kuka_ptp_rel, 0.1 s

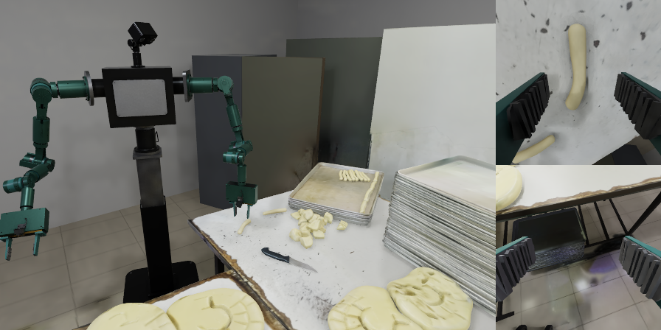R joints -102 80 116 -100 26 45 -11, 564 -454 167, 76 2 -65, 0 -100 -3, 80. L joints 78 77 -73 -86 -17 94 3, 351 431 85, 0 -1 -100, -55 -83 1, 61. Torso joints 271. Base. Head 48 52. Camera 1752 67 879, -90 26 -34, 27 96 0

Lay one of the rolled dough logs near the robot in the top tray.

R: PTP_REL {A1 0.00, A2 0.00, A3 0.00, A4 0.23, A5 0.00, A6 -0.23, A7 -0.08}
L: PTP_REL {A1 0.00, A2 0.00, A3 0.00, A4 0.23, A5 0.00, A6 -0.21, A7 0.13}
L: GRIP(60.0)
